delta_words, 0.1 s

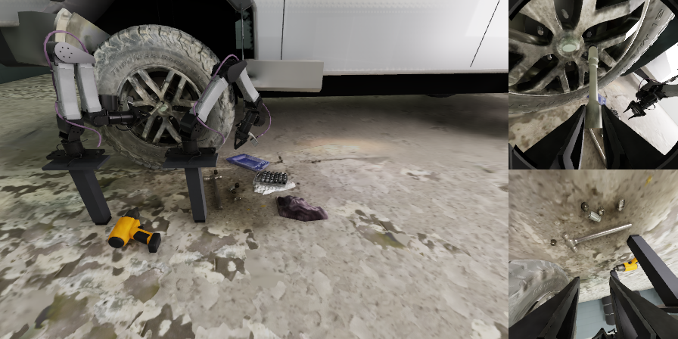R -95 529 1136, -45 87 -17, 7 -16 -98, 39. L -534 369 1137, 54 22 81, 72 -62 -31, 22. Camera 789, 0 51 86, 100 0 0

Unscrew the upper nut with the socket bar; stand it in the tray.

R left 12 up 7 tipnear 1 cw 2 tipleft 2 open 1 L right 8 down 14 near 9 tipaway 1 cw 12 tipleft 4 close 22
